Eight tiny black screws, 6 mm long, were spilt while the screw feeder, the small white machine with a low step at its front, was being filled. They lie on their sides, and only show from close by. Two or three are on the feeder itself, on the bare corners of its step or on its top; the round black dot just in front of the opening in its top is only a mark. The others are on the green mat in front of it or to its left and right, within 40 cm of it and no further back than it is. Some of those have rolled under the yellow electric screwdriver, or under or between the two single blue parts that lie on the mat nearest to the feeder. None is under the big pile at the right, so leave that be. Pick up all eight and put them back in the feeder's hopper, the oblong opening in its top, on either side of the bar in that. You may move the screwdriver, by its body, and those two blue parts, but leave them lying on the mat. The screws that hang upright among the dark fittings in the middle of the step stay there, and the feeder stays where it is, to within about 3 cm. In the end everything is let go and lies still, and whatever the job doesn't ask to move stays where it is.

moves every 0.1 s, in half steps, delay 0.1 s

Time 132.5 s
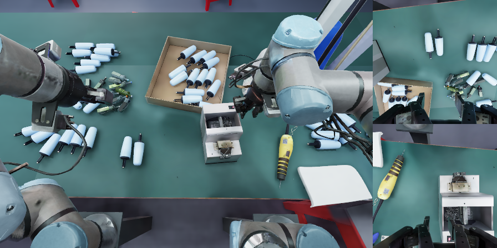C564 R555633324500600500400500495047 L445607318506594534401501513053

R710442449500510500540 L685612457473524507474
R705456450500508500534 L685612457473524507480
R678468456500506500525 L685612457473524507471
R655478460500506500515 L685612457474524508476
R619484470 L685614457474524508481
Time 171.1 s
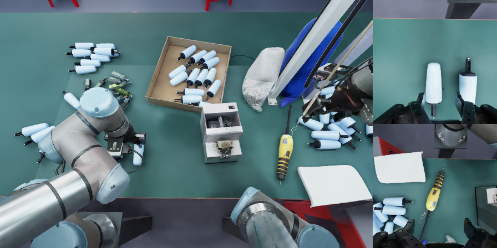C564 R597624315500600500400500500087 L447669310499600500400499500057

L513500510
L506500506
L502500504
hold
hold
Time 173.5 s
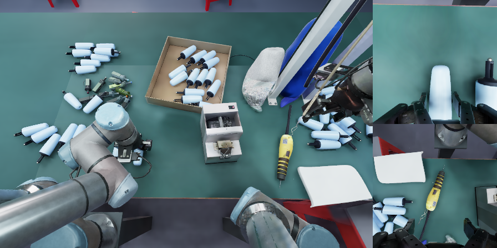C564 R597624315500600500400500500087 L449684308500600500400500500038

L499498497500500500462
L499498497500500500462
L499500497500500500462
hold
L501490498
L501480498
L519472499
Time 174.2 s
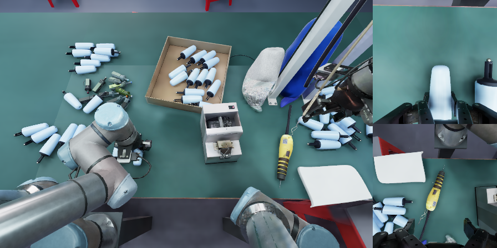C564 R597624315500600500400500500087 L449683308500600500400500500039

L537466500
L546484501
L550502501
L539518500
L528526500
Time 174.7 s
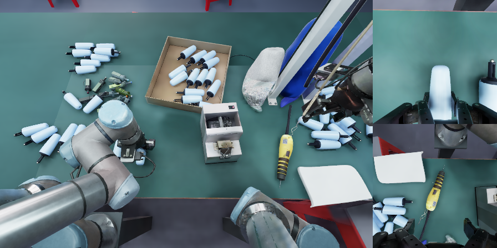C564 R597624315500600500400500500087 L454680308500600500400500500039

L518522501
L509516501
L504510500
L502506501
hold
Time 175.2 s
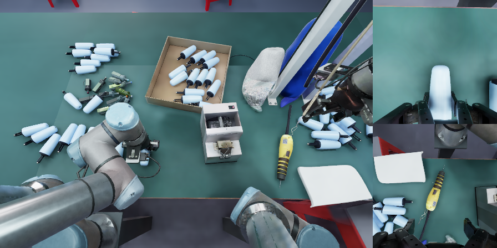C564 R597624315500600500400500500087 L456683308500600500400500500039

hold
hold
hold
hold
hold
L500498500500502500514
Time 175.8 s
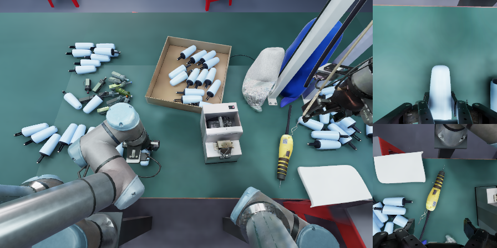C564 R597624315500600500400500500087 L456683308500600500400500500039

L500498500500502500507
L500498500500502500514
L500496500500500500514
L500486500500498500514
L500474500
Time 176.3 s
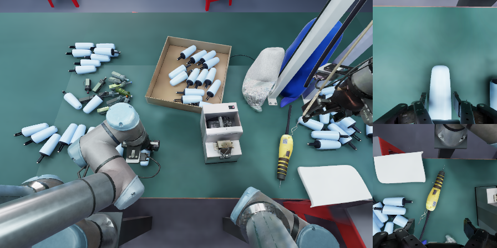C564 R597624315500600500400500500087 L456683308500600500400500501048

L500452500
L500434500
L495434504500500500493
L489440507500500500493
L465468517500500500470
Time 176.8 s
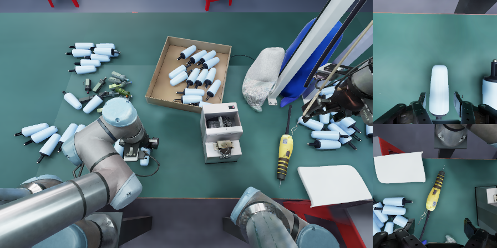C564 R597624315500600500400500500087 L456675308500600500400500500052

L443492527500500500470
L430512533500500500464
L423526536500500500468
L434528531500500500476
L444528525500500500490
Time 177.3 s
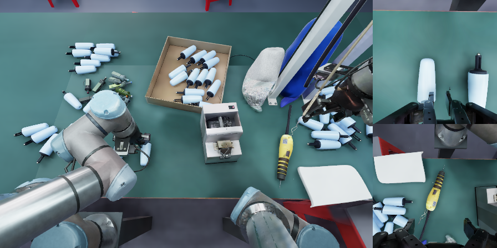C564 R597624315500600500400500500087 L448674312500600500400500500021

L461520515500500500495
L476514509
L486510504
L495506501
L497504501
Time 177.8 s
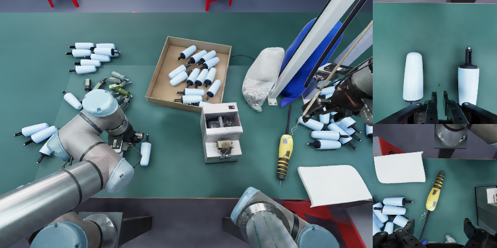C564 R597624315500600500400500500087 L443677314500600500400500500013

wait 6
L500508496
L500516493500502500500
L501528487500504500500
L502536480
L502540480500506500500
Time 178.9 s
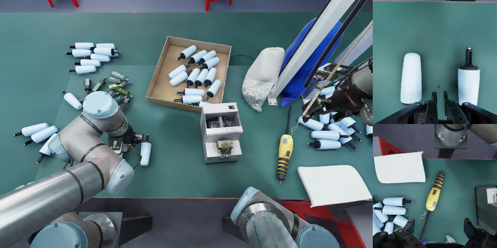C564 R597624315500600500400500500087 L442680313500600500400500501013

L501540482500508500500
L501534487500508500500
L501528491500508500500
L500518496
L501512498500502500500
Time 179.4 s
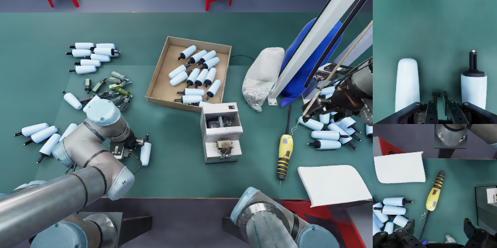C564 R597624315500600500400500500087 L442685311500600500400500504013

L501506498
L502502501500496500500
hold
hold
L502500501500494500487
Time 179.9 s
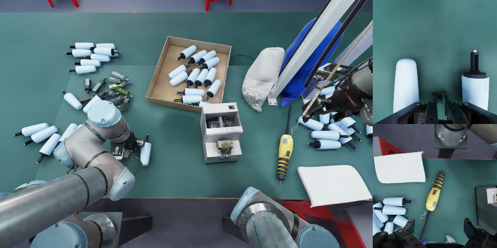C564 R597624315500600500400500500087 L442686311500600500400500503013

L502500501500494500487
L502500501500494500487
hold
L500490500500498500493
L500482500
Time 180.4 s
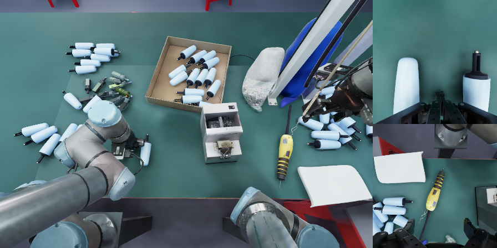C564 R597624315500600500400500500087 L442686311500600500400500500002

L511462502
L521446503
L530436504
L536432505500498500498
L532442505
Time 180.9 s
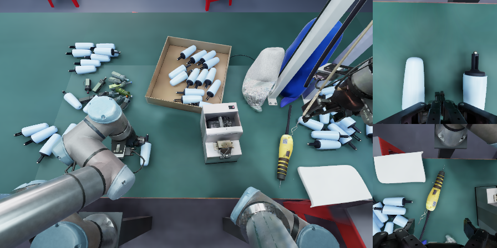C564 R597624315500600500400500500087 L445679312499600500400499500002

L528452504
L520468502
L511480502
L506488501
L503494499
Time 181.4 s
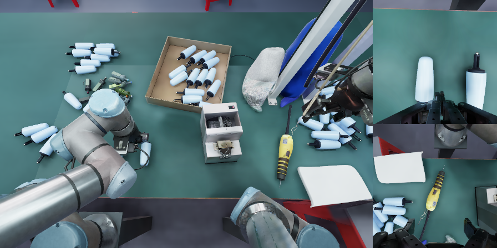C564 R597624315500600500400500500087 L448674312499600500400499499002

hold
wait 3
L506486501
L512474503
L542450508
L567432511
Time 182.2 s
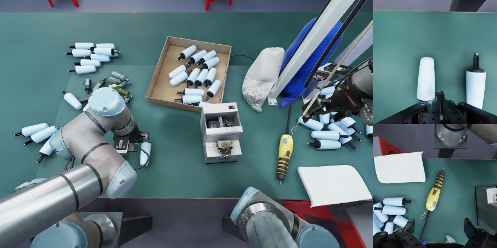C564 R597624315500600500400500500087 L450671312499600500400499499002

L612414519500498500498
L645402524
L676398528500494500498
L693400531500494500498
L706406532500492500498
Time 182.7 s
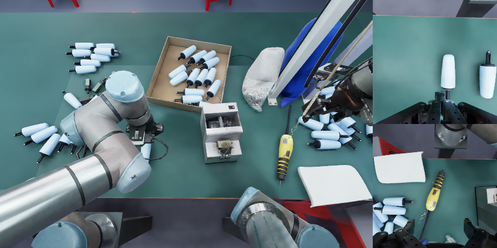C564 R597624315500600500400500500087 L469657316500600500400500498002

L712412533500492500498
L718420534500492500498
L723426535500494500498
L726436534500494500498
L727444535
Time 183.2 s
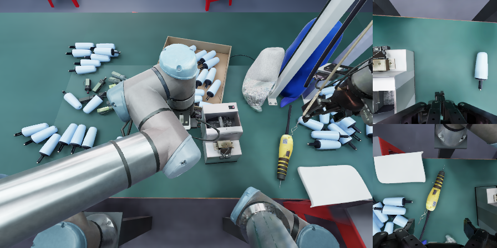C564 R597624315500600500400500500087 L498646321500600500400500495002

L715464532500494500498
L703480532
L668512526
L638538522
L593566515
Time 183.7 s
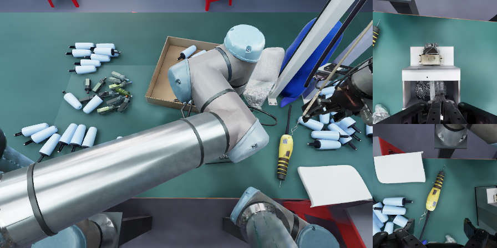C564 R597624315500600500400500500087 L531641326500600500400500492002

L559586509
L532584505
L517576503
L506556501
L502538501
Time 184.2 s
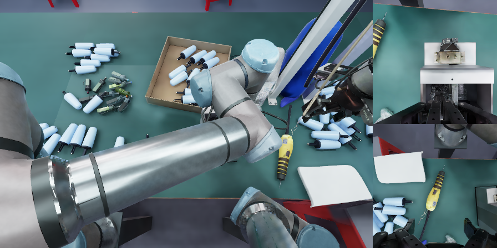C564 R597624315500600500400500500087 L539651327500600501400500492002

L500522500
L498514499
L498508499
L498506499
L500506500
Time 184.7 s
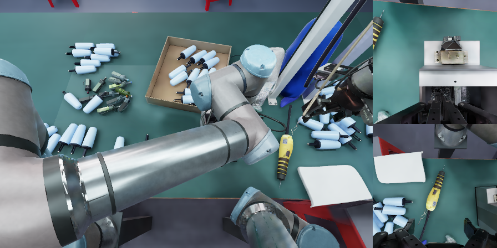C564 R597624315500600500400500500087 L539654327500600500400500492002

L500504500
hold
hold
hold
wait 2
L500498500500498500514
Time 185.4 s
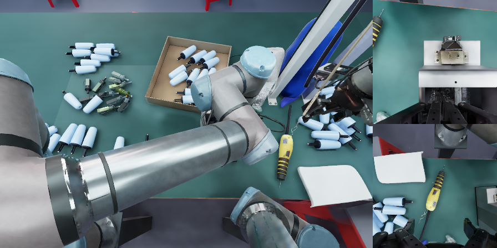C564 R597624315500600500400500500087 L539654327500600500400500492002

L500496500500498500505
L500482500500498500505
L500470500500500500505
L501440503500500500515
L500414507500500500510
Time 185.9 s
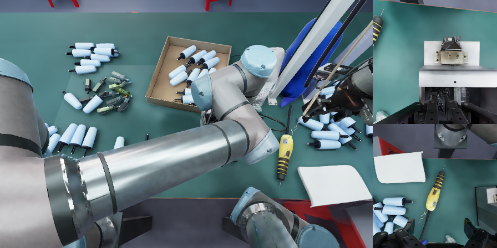C564 R597624315500600500400500500087 L538652327499600500400499491007

L499386518500500500540
L497364529500500500540
L496362535500500500540
L495366536501500498540
L495392532501500498540
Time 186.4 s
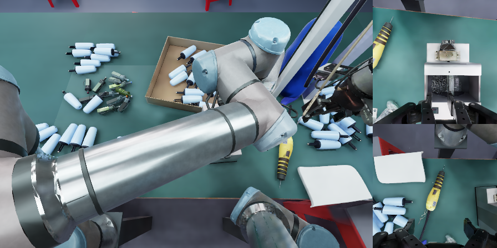C564 R597624315500600500400500500087 L539637330499600500400499491037

L497414526501500498540
L496444519500500500537
L497464512500500500530
L498480508500500500522
L498490503500500500511
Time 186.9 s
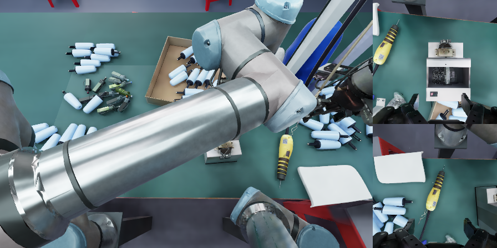C564 R597624315500600500400500500087 L538625333499600500400499491086

L499496502
hold
hold
hold
hold
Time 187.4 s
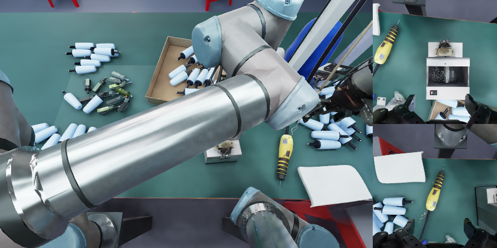C564 R597624315500600500400500500087 L538624333499600500400499491087

hold
hold
hold
hold
hold
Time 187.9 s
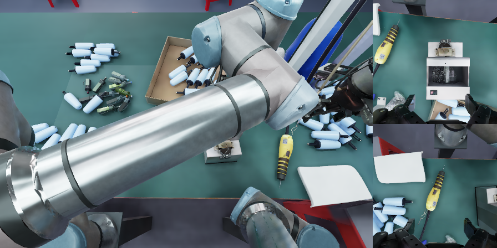C564 R597624315500600500400500500087 L538624333499600500400499491087

hold
hold
hold
hold
hold
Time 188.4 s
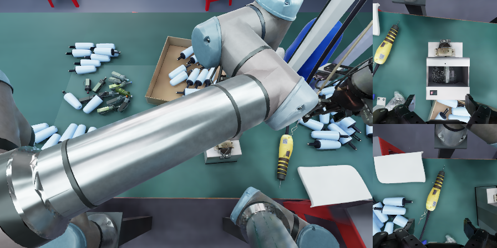C564 R597624315500600500400500500087 L538624333499600500400499491087

done
